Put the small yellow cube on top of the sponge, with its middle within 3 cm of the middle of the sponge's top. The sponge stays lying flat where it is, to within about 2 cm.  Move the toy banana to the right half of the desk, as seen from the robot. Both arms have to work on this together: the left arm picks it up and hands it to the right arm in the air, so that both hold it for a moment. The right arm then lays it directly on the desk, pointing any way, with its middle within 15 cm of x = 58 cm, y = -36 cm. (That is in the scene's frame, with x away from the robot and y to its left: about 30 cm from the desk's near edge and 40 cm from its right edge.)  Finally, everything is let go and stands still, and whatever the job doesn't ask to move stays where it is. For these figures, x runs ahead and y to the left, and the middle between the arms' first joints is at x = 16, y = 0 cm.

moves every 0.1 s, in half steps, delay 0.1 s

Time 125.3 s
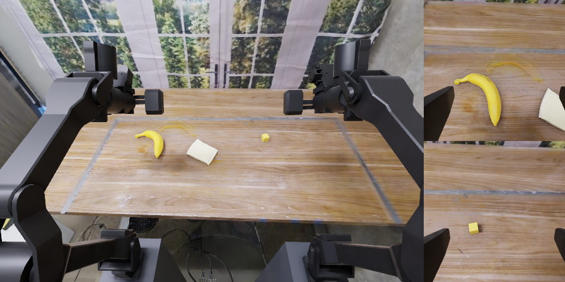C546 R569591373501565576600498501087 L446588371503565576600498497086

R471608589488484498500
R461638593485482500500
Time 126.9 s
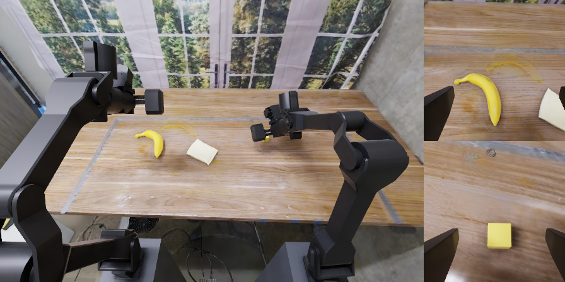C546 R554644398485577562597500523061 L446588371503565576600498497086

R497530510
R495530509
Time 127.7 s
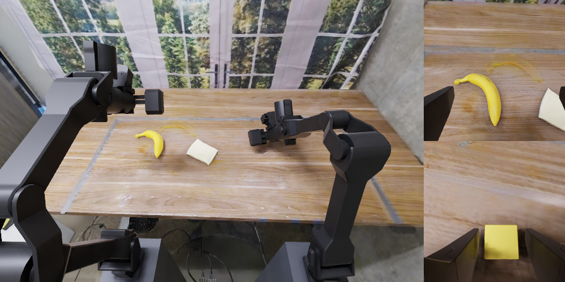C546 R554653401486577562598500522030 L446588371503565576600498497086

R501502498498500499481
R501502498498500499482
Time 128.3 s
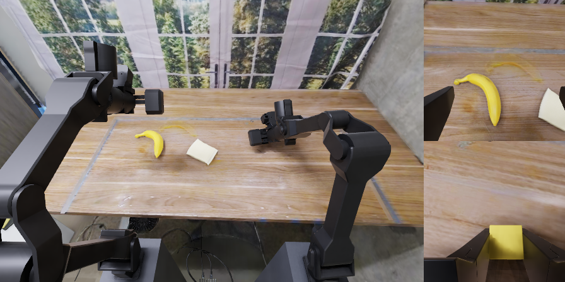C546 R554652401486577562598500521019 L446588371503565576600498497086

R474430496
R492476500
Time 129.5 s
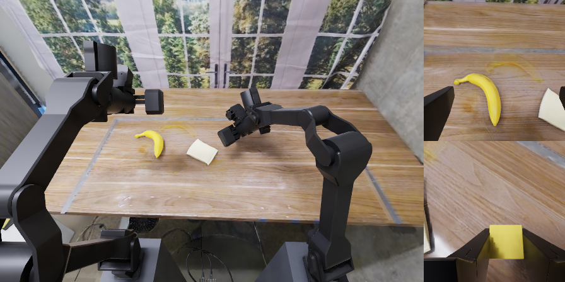C546 R511643394457578546573500568019 L446588371503565576600498497086

R360498436501442502490
R446498473502476501490
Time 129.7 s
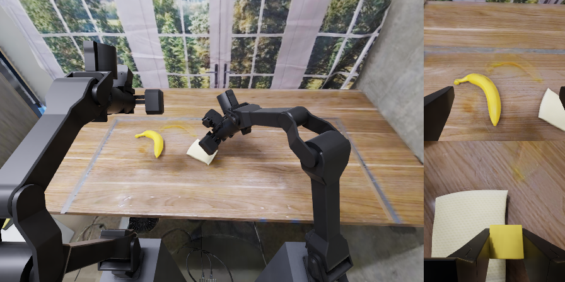C546 R492643386445577532550501586019 L446588371503565576600498497086

R493500496
hold
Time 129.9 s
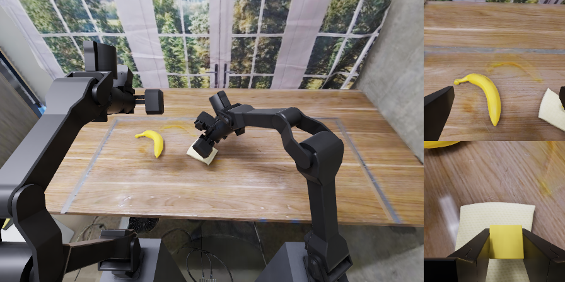C546 R488643384443577529545500589019 L446588371503565576600498497086

hold
hold
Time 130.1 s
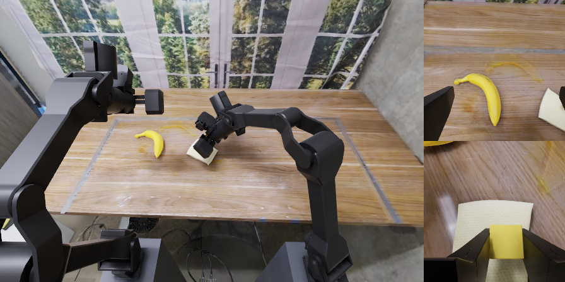C546 R488643384443577529546500589019 L446588371503565576600498497086

hold
R499512502
R498522501
R498532499499502502490
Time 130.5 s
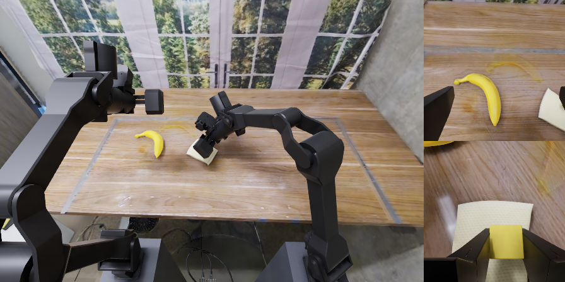C546 R488644384443577529546500589019 L446588371503565576600498497086

R499532498
R498528499
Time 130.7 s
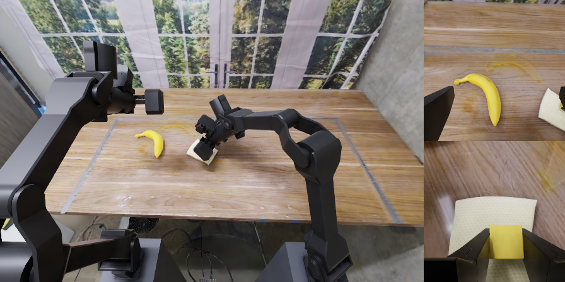C546 R488647384443577529546500589019 L446588371503565576600498497086

R498516499500500500527
R500506500498500499527
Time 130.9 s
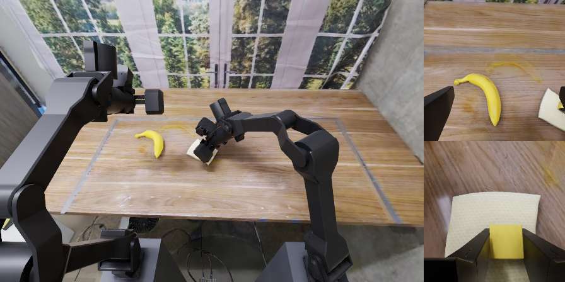C546 R488649384443577530546500589020 L446588371503565576600498497086

R500502500498500499525
R500500500
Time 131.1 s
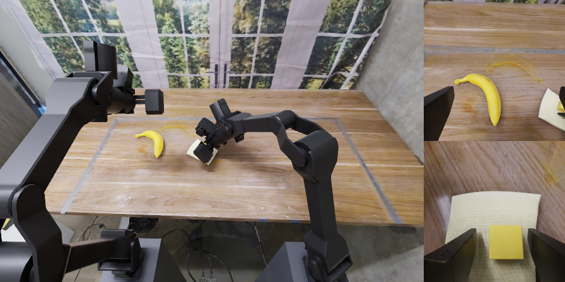C546 R488650384443577529546500589045 L446588371503565576600498497086

hold
hold
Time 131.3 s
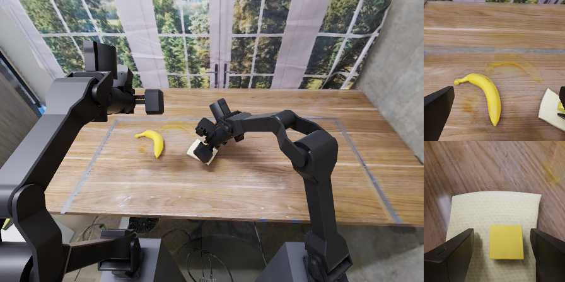C546 R488650384443577529546500589046 L446588371503565576600498497086

hold
hold
R511462493500500500540
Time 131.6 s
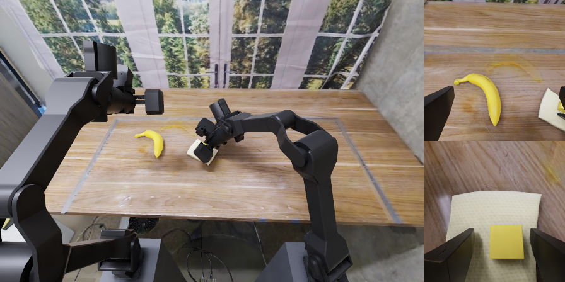C546 R488650384443577529546500589046 L446588371503565576600498497086

R523420486500500500540
R543400482501504502526
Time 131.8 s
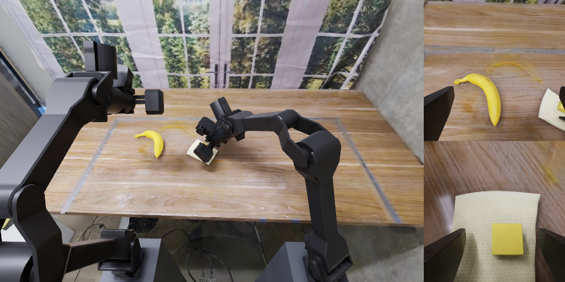C546 R489645383444577529546501589071 L446588371503565576600498497086

R559406478501510502505
R540448485502508501500
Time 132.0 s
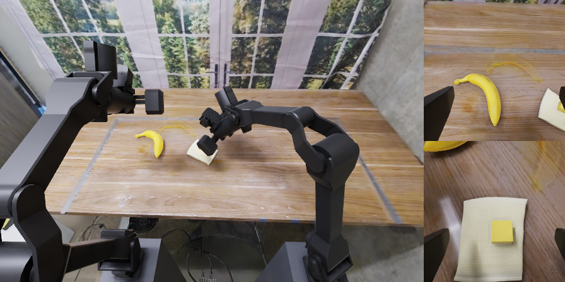C546 R494635382443576531548500588087 L446588371503565576600498497086

R512482493
R499504498
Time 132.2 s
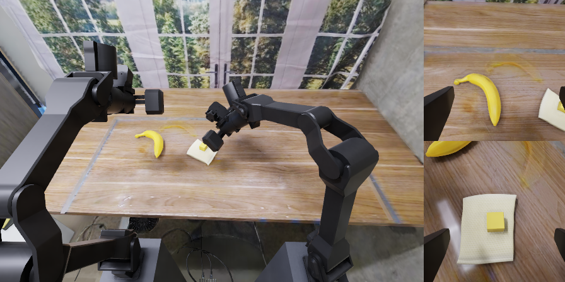C546 R497630381444576533550500586087 L446588371503565576600498497086

hold
hold
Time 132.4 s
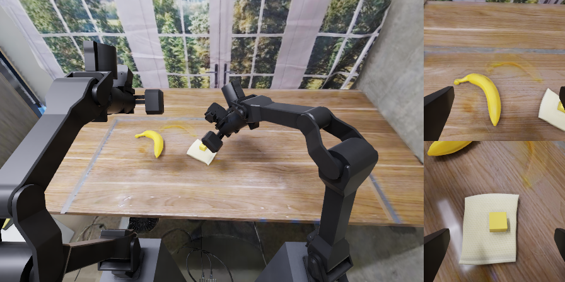C546 R497630380444576532550500587087 L446588371503565576600498497086

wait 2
L500510508
L500540527497498497500
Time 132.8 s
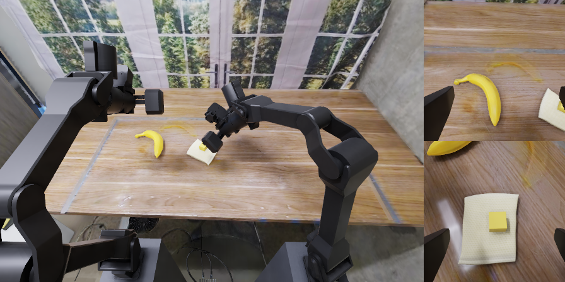C546 R497631380444576532550500587087 L446588372503565576600498497086

L499578550494496494500
L500614563490494491500
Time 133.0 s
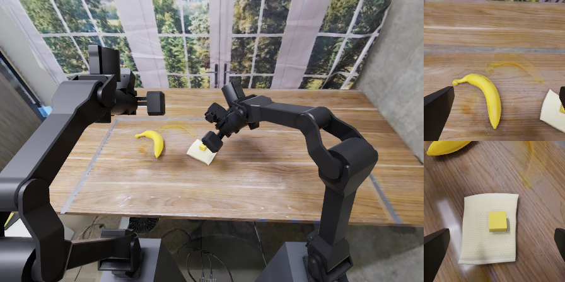C546 R497631380444576532550500587087 L446593375503565575600497498086

L498636560490494491500
L497650549488492490500
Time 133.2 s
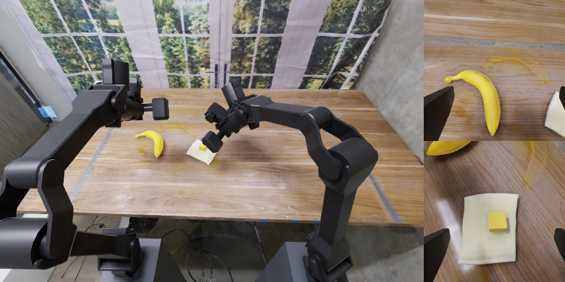C546 R497631380444576532550500587087 L446606381504568573600494500086

L496650532488492490500
L497634516490494491500
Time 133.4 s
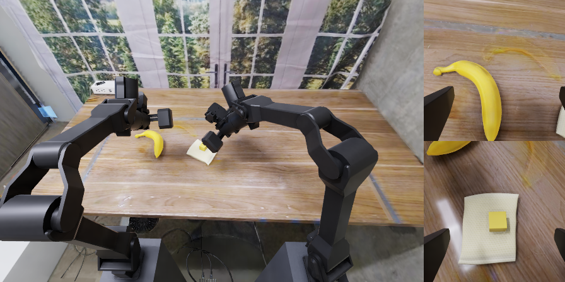C546 R497631380444576532550500587087 L446621385504571570600491504086

L497606503494496494500
L498564499497496497500
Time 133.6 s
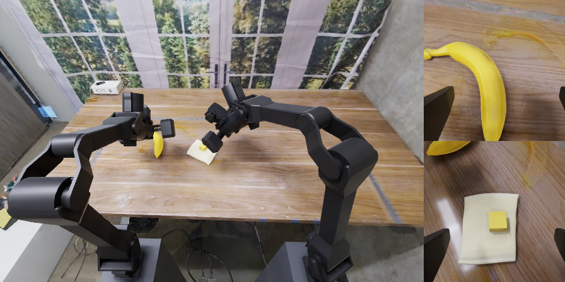C546 R497631380444576532550500587087 L445634386505573568599488506086

L500524500
L500506500
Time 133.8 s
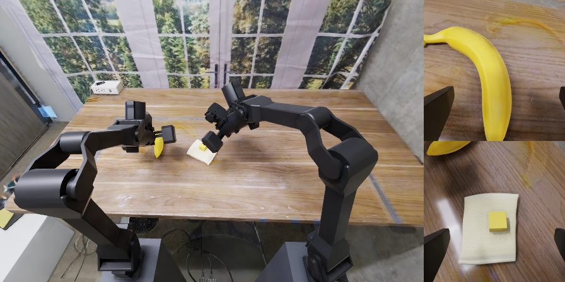C546 R497631380444576532550500587087 L445639386505574567599487507086

hold
hold
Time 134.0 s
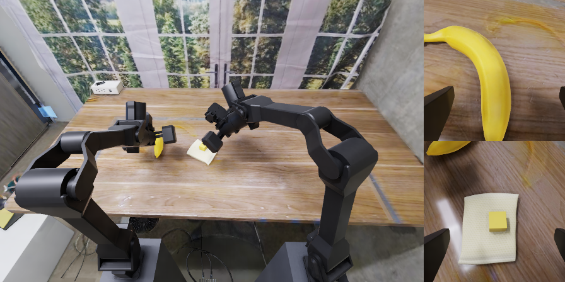C546 R497631380444576532550500587087 L445639386505574567599487507086

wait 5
L499510502500500500479
L498522506502500501479
L498530506502500501492
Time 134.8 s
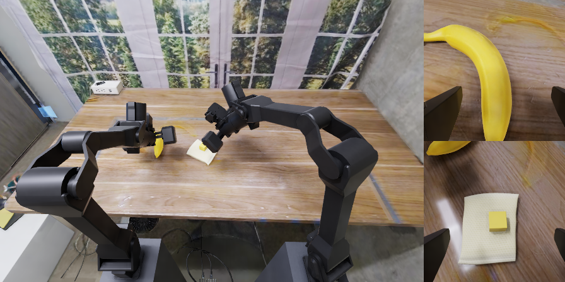C546 R497631380444576532550500587087 L445641386505574568599487507064

L500530506502500501508
L498524506
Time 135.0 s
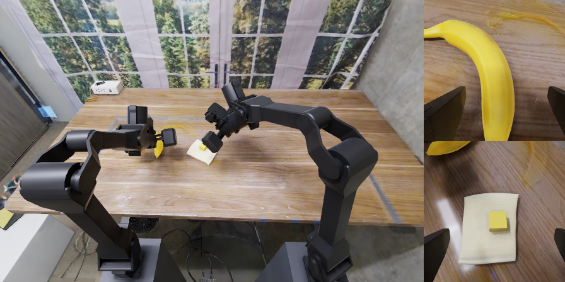C546 R497631380444576532550500587087 L445644387505573568599487507065

L500522508
L498526508502498501500
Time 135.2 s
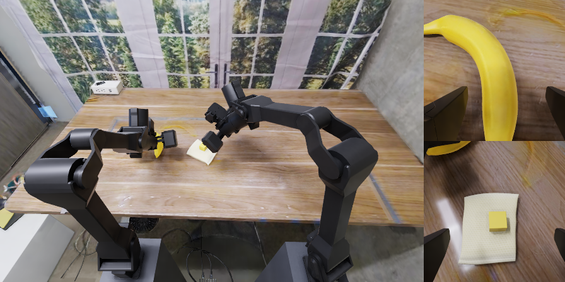C546 R497631380444576532550500587087 L445646387504573568599487507064

L500530506
L500528506
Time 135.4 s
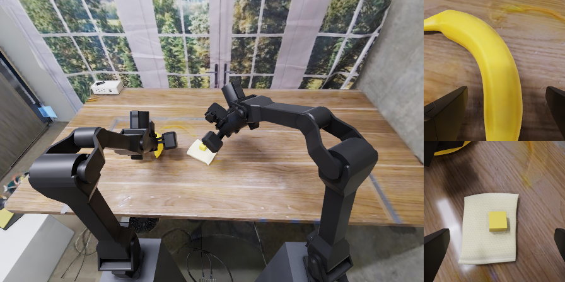C546 R497631380444576532550500587087 L445649388504572569599487508064

L500524506502500499500
L499514504502500499460
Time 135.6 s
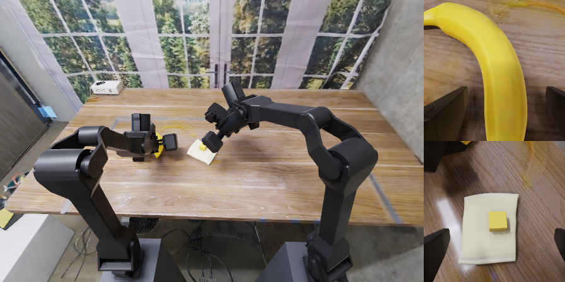C546 R497631380444576532550500587087 L445651389504572569599488508064

L499504502500500500460
L500500500500500500460
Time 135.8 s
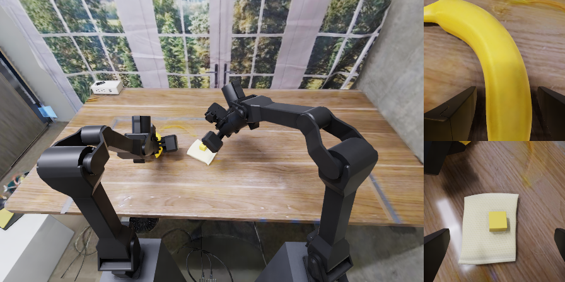C546 R497631380444576532550500587087 L445653389503572570599487508041

L500498500500500500470
L500500500500500500472
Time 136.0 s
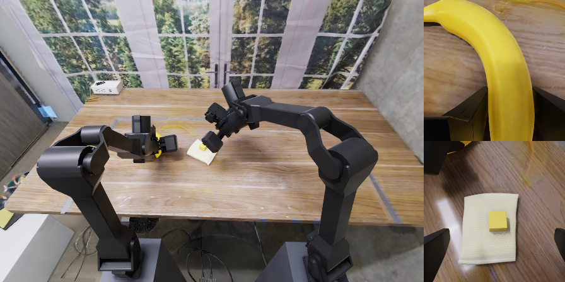C546 R497631380444576532550500587087 L445653389503572569599487508030

L499500502500500500472
L502498501500500500472
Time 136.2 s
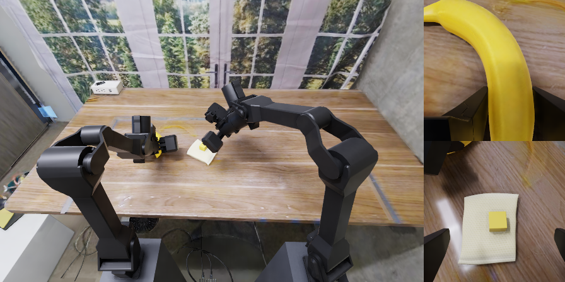C546 R497631380444576533550500587087 L445653389503572569599487508030

L516456495
L529414486
L521434492
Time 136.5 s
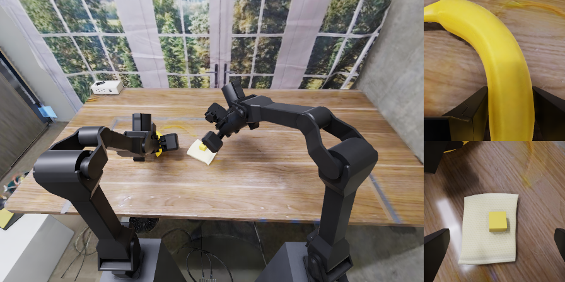C546 R497631380444576533550500587087 L447647388504572569599487508029

L507478496
hold
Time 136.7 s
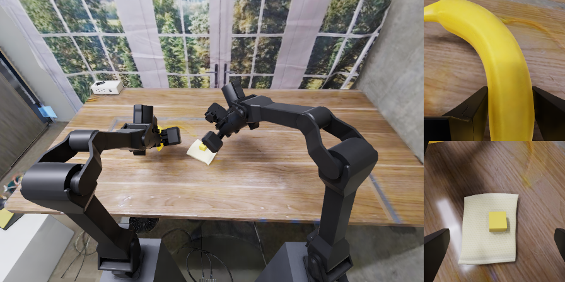C546 R497631380444576533550500587087 L449642387504572570599487508029

hold
hold
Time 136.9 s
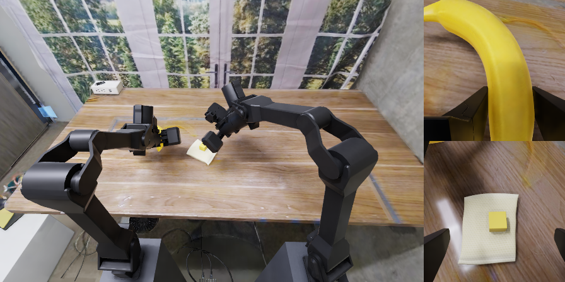C546 R497631380444576533550500587087 L449642387504572569599487508029

hold
R504498501496502501500
R516490503489512503500
R532482506478524504500
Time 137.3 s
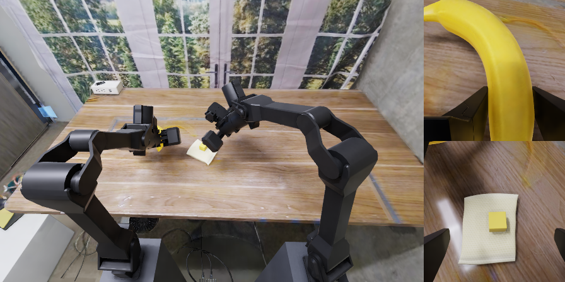C546 R497630380444577532551502586087 L449642387504572569599487508029

R546474506470534503500
R558464503463542505500
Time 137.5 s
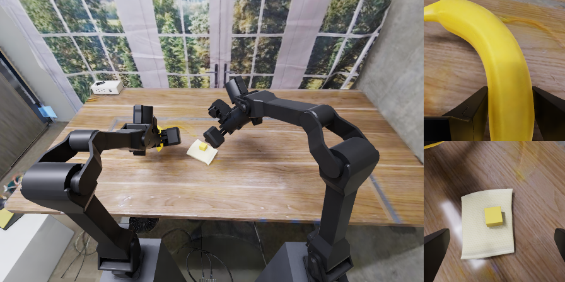C546 R501628381446579531559509580087 L449642387504572569599487508029

R568460498458550506500
R569454492456554507500
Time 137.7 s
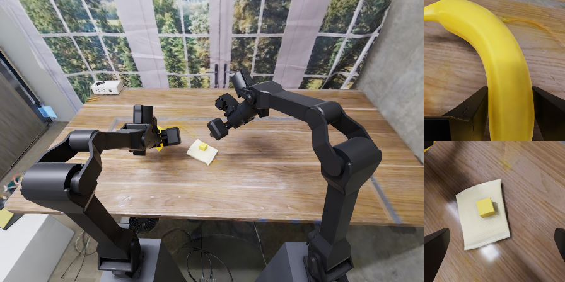C546 R507624381450582528571520567087 L449642387504572569599487508029

R572452484456554507500
R569452479458554506500
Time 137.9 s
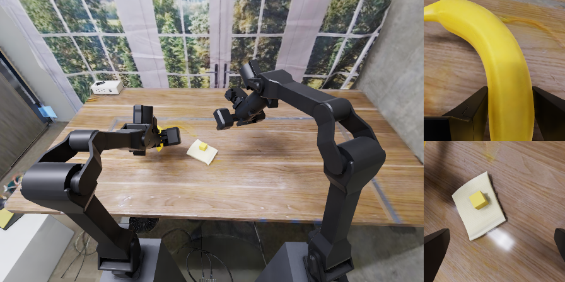C546 R514619381454585525582531549087 L449642387504572569599487508029

R562454475463550505500
R553462477467542505500
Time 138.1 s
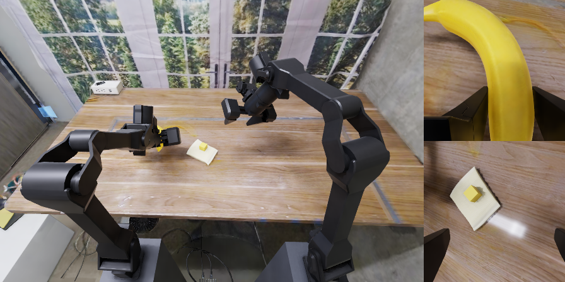C546 R521614379456588521589537528087 L449642387504572569599487508029

R539470481476532503500
R523482486485520502500
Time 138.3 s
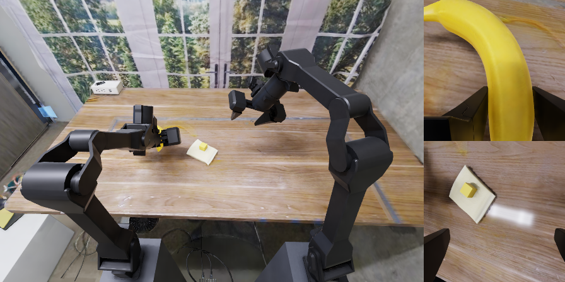C546 R526610377458589518591540511087 L449642387504572569599487508029

R509494492494508500500
hold
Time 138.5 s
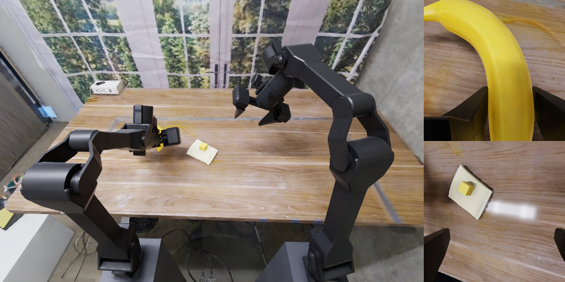C546 R528609375459590516591541504087 L449642387504572569599487508029

hold
hold
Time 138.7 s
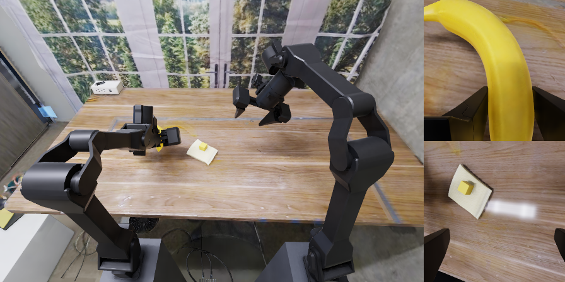C546 R528609375459590516591541503087 L449642387504572569599487508029

hold
L510498501501506502490
L540492500503520509490
L583480496507540519490
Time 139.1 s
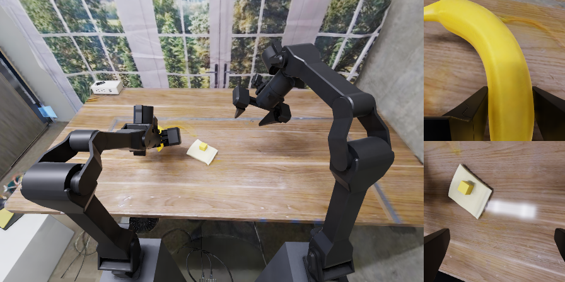C546 R528609375459590516591541503087 L450642387505572570599489505029

L619466488511558526490
L641458476515572532490
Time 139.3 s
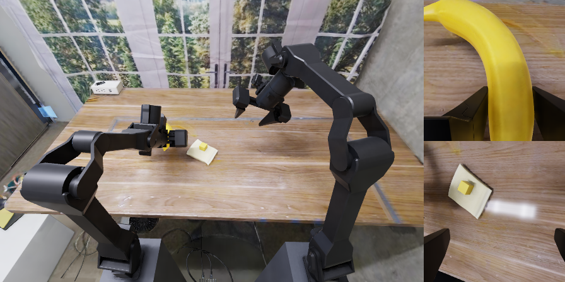C546 R528609375459590516591541504087 L460639387511570570599496489029

L656454462521578536490
L663452447525582535490
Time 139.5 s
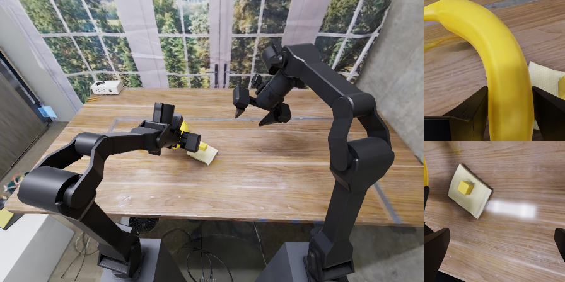C546 R528609375459590516591541504087 L474635384522568570593508463029

L653450436526580533490
L639454429527574529490
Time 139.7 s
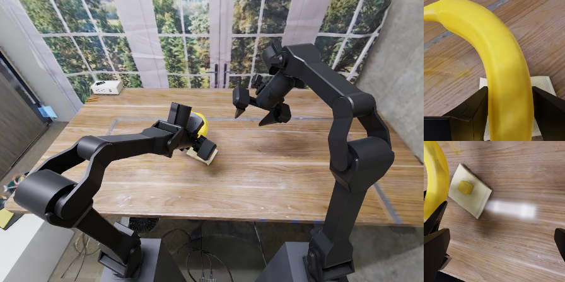C546 R528609375459590516591541504087 L490631378534565567576522439029

L616462429526562525490
L587470441522548517490
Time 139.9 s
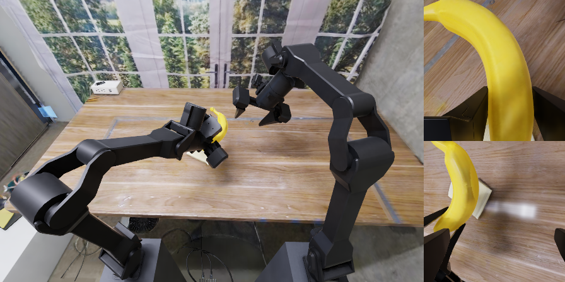C546 R528609375459590516591541504087 L504627371545563563556535425029

L549480463514530510490
L519492485505512504490
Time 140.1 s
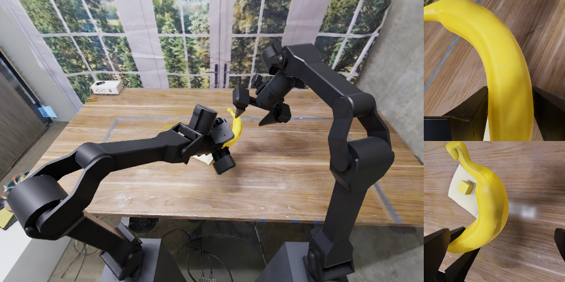C546 R528609375459590516591541504087 L511624366551562560542543420029

L505496497
hold
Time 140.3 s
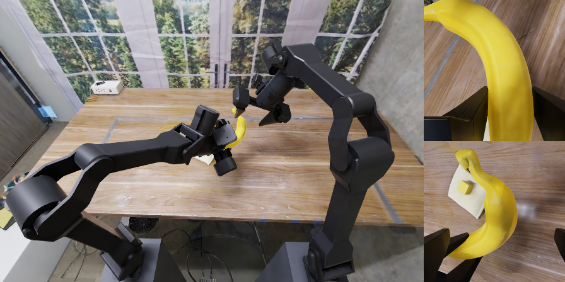C546 R528609375459590516591541504087 L512624365552562559539544419029

hold
hold
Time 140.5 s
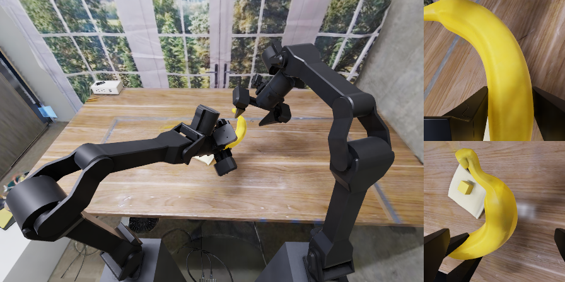C546 R528609375459590516591541504087 L512623365552561559539544419029

hold
R496508501500500500476
R491516501499502502476
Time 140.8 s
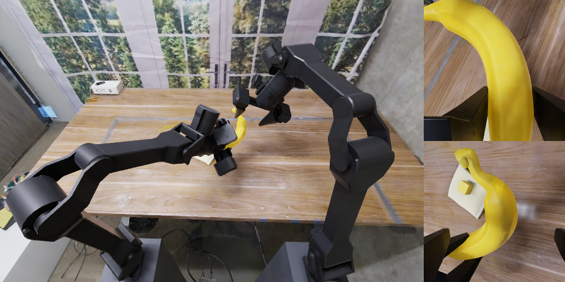C546 R528609375459590516591541504080 L513623365552561559539544419029

R491520503499502502490
R493518502499502502510
